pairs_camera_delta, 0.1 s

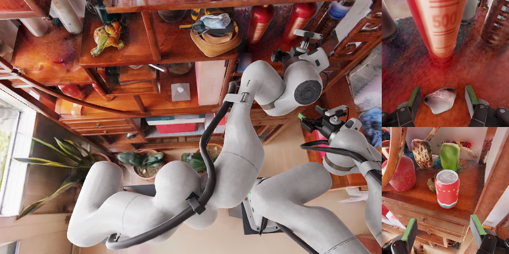R 520 -71 1056, -35 -61 71, 92 -38 12, 83. L 372 -280 900, 19 -56 81, 97 21 -8, 72. Camera 1122, -1 -32 -95

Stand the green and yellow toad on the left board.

R: grip=-1 | L: position x=-1 y=+2 z=-1 rotation rx=+0.1 ry=+0.0 rz=-0.1 grip=+1
